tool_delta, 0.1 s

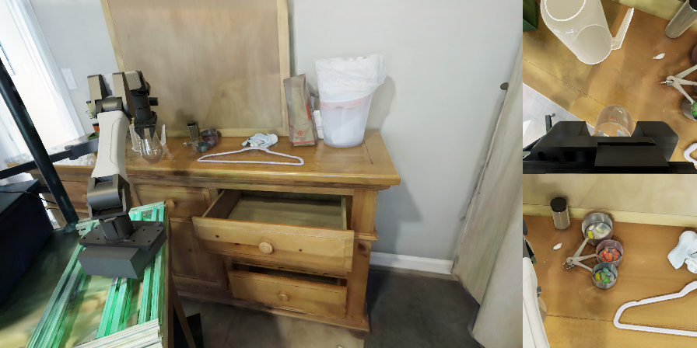R -500 293 1002, -20 93 32, 97 13 21, 26. Camera 385, -4 44 90, 100 10 0

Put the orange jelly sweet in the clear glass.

R520492437500515498501
